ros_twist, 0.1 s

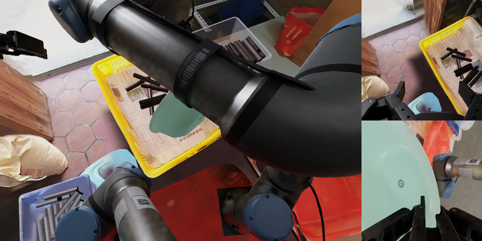R 353 -63 309, -61 -56 -57, -42 -38 82, 10. L 381 320 441, 49 1 -87, -1 -100 -2, 87. Camera 79 0 752, 38 -5 -92, -6 -100 3

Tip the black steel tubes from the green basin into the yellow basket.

right_twist: {linear: {x: -0.015, y: -0.027, z: -0.021}, angular: {x: 0.49, y: -0.04, z: 0.00}}
right_gripper: {position: 0.000}
left_twist: {linear: {x: 0.000, y: 0.000, z: 0.000}, angular: {x: 0.00, y: 0.00, z: 0.00}}
left_gripper: {position: 0.087}
